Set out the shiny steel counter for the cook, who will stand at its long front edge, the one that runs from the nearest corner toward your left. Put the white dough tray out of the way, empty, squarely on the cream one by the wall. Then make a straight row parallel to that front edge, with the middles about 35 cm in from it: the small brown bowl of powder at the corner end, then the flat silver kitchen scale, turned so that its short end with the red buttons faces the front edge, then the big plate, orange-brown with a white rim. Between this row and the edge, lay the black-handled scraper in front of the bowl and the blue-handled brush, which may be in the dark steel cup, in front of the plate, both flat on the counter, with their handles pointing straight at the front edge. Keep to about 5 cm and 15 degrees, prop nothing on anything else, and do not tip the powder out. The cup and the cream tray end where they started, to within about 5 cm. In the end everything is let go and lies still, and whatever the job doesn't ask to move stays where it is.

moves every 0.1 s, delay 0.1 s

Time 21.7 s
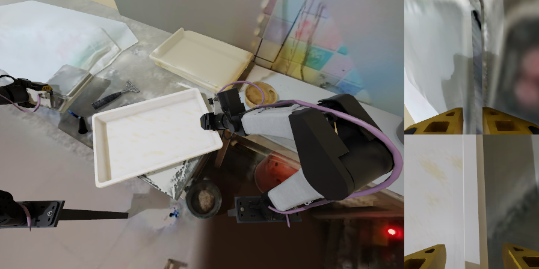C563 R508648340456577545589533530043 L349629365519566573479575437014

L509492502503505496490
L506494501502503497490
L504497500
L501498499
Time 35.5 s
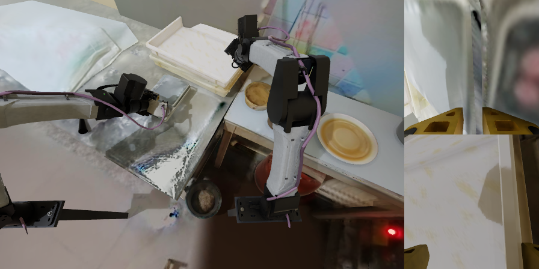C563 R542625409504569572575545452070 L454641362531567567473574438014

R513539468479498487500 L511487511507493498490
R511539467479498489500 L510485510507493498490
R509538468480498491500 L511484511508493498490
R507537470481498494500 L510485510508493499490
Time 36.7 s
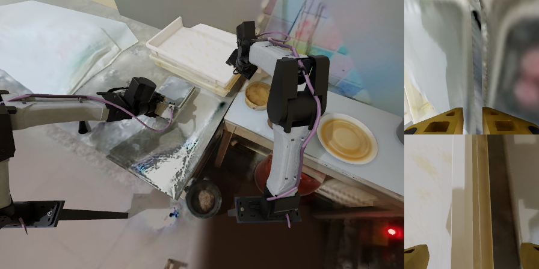C563 R545633401511580559581528448070 L460643363530566568474575439014

R499503501 L499489507505495500490
R499503501 L498494505504496500490
R499503502 L498496504503498500490
R499502502 L499498503
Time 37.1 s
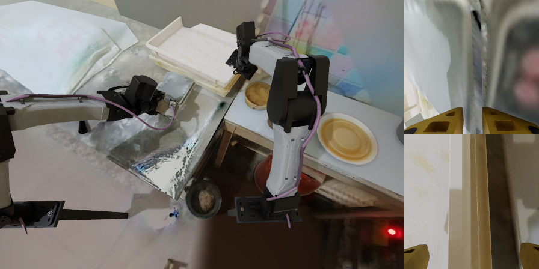C563 R545633401511580559581527448070 L460640364528564572477577441014

R499502502 L501498502
R499499502
R499497502
R499497502
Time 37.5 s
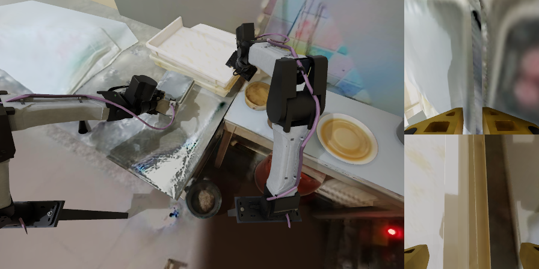C563 R545634401511581558581527448070 L460639365527562573477578442014

R499497502
R499497502
R500497502
R500497502
R500497501
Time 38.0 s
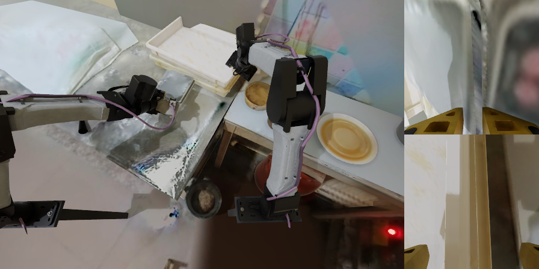C563 R545634401511580558581527448070 L460639365527562573478578442014

R500497501
R500498501
R500498500
R500498500
R500498500
hold
L500504499498500500490
L500507499497500501490
L500508499496500501490
L500509499495500501490
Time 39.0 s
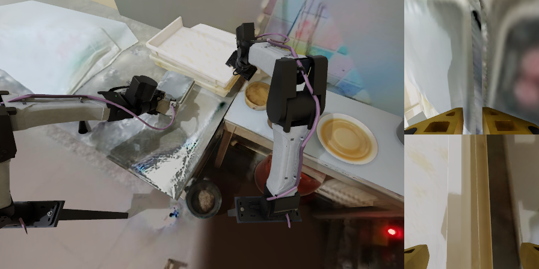C563 R545634401511580559581527448070 L460640365527563573477578442014

L499509498494500501490
L499508498494500501490
L498510498493499501490
L498511497493499502490
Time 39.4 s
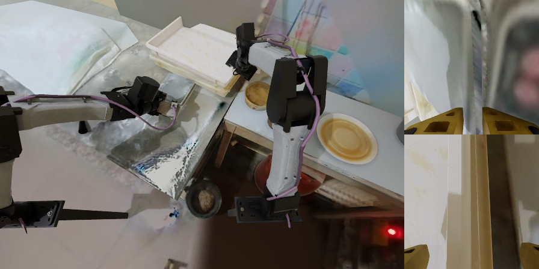C563 R545634401511580559581527448070 L461642365527565571475576440014

L497511497493499502490
L496512497494499502490
L495512497494499502490
L495511498495499501490
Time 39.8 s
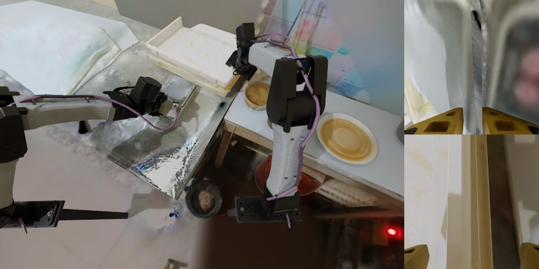C563 R545634401511580559581527448070 L462645365527567569474574438014

L496510498496499501490
L496510499496498500490
L496510499497498500490
L496512499497498500490
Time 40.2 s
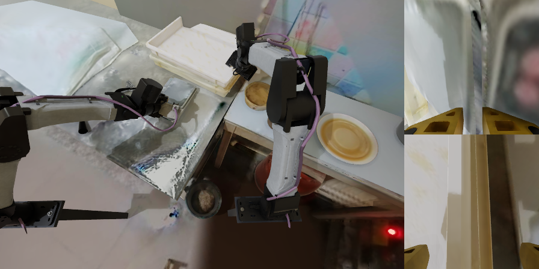C563 R545634401511580559581527448070 L462647364526568568473573437014

L496514500497498500490
L496514499497498500490
L496514499497498500490
L496514499497498500490
L496514499497498500490
L496513499497498500490
L500500500500500500490
L500500500
hold
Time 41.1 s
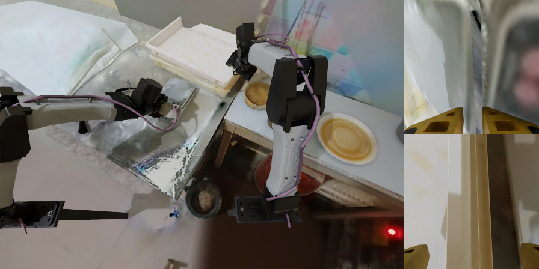C563 R545634401511580559581527448070 L462647364527569568475573436014

hold
R503490498 L499501500497500501514
R506481496 L498501499494500503507
R508473495 L498502499491500504505
R511467494 L495506495489500505500
R512465495 L492504493490500504507
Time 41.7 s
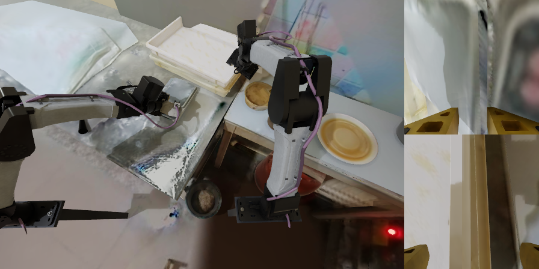C563 R546630400511580559581528448070 L463647366526570567475572435021

R512466494 L489507492492501504507
R511469492 L486508486493501505505
R511472490 L484509479493501505500
R510483487496493496500 L482508474493501505500
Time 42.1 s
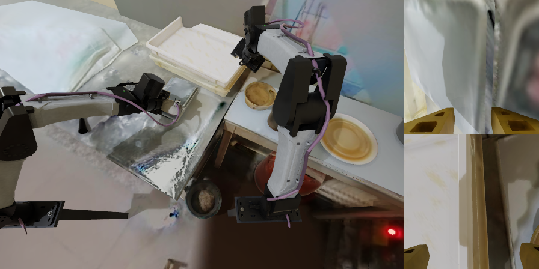C563 R549620399511579560580529447070 L464646366527570566476571434028

R508492486495488493500 L480504469492501506500
R506501484493482491500 L480500468492501507500
R505509481491478489500 L480499468491501508500
R505516478490476488500 L482505471491501509500
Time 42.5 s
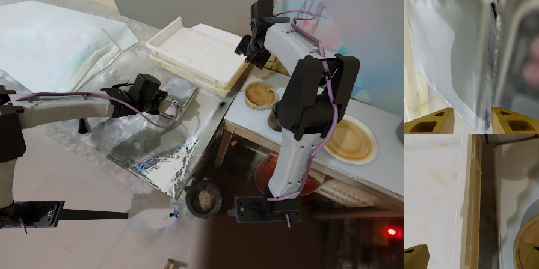C563 R551615396509580560586524455070 L462643365529568567479573435028

R505517477490474487500 L482512473490501509500
R505516477490474487500 L481519475490501511500
R505513478491473487500 L480523475489501511500
R505512478491473487460 L480522476489501511500
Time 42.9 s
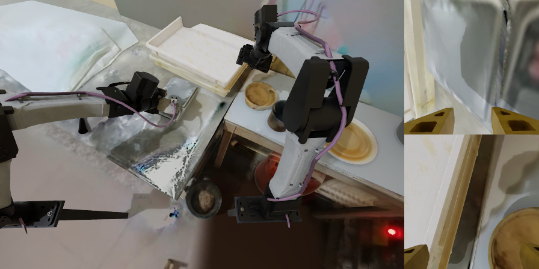C563 R552619389506584554596510474070 L462639364530567568480574436028

R505514477491473487460 L481521475489502511500
R505514477491474488479 L483519478490502510500
R504515477490474488500 L486515481491502509500
R504515477490473488500 L489512486493501507500
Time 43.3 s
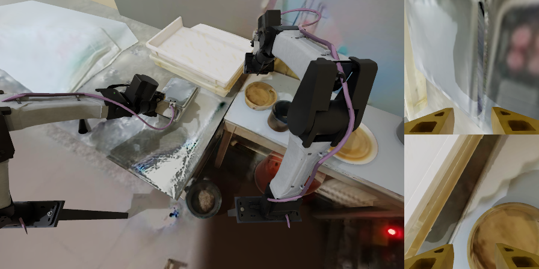C563 R554622384504587549600497498031 L460642361527570566477571433028

R504515476490473488500 L491511489494501506500
R505515475490473488500 L492510492495501505500
R505514475490473488500 L494508494496501504500
R505514475490474488500 L497505497498500502500
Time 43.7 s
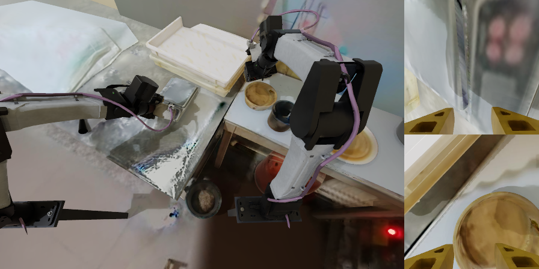C563 R555625378503590544596486522031 L458643358524574562474567430028

R505515475490474488500 L499502499
R505516474490474488500
R506516474489474488500
R507515473489474488500
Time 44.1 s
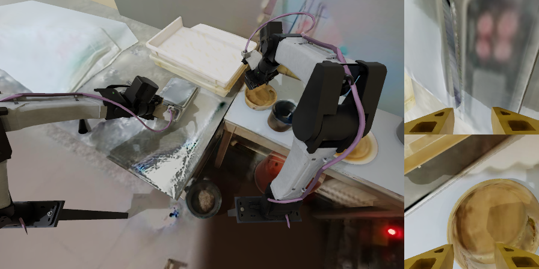C563 R556628372504592538586478546031 L457644357523576561473565430028

R508515473489474488500
R507513477491481491500
R507512479491481490500
R507512480491481490500
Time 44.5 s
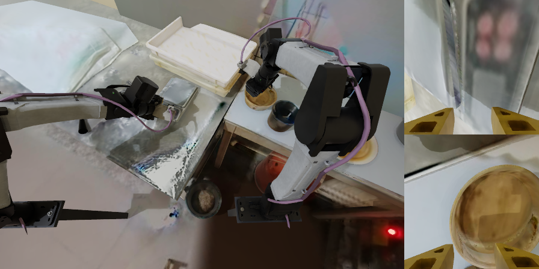C563 R557631367505594533571474565031 L457644357523576561473565430028

R506510482492484492500
R505510482492485493500
R504510483492486493500
R504510482492487493500
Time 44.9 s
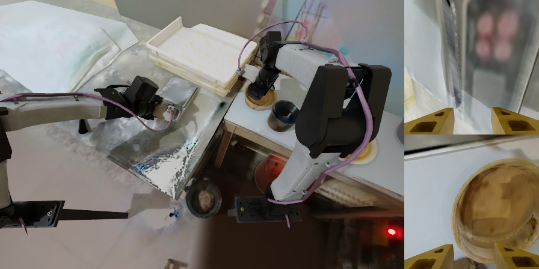C563 R558632364508595530559471576031 L457644357523576561473565430028

R504511482492487493500
R503510482492487494500
R503510482492487494500
R502508485493490495500
